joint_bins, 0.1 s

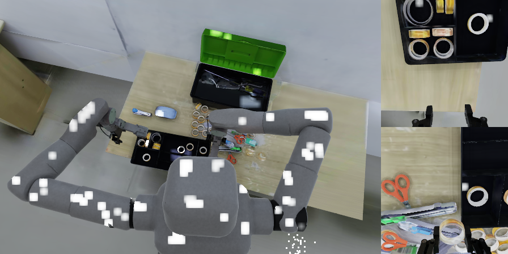R joints 96 25 -118 -107 -2 2 62, 319 -69 74, 0 0 -100, 21 98 0, 35. L joints -109 78 124 -109 -5 20 -74, 339 362 110, 0 -1 -100, -98 19 0, 47. Camera -9 24 1211, 33 2 -94, 1 -100 -2

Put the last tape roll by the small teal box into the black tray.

126 119 131 135 131 130 130 73 128 128 128 128 128 128 128 175
